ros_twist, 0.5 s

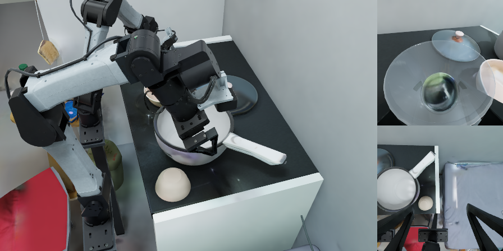R 279 -230 316, 47 0 -88, 3 -100 1, 98. L 357 412 57, 75 -45 -48, -44 -89 15, 68. Camera 118 -722 852, 18 69 -70, 97 -24 1

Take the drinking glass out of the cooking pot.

right_twist: {linear: {x: 0.000, y: 0.000, z: 0.000}, angular: {x: 0.00, y: 0.00, z: 0.00}}
right_gripper: {position: 0.098}
left_twist: {linear: {x: 0.003, y: 0.007, z: -0.071}, angular: {x: 0.00, y: -0.04, z: -0.01}}
left_gripper: {position: 0.063}
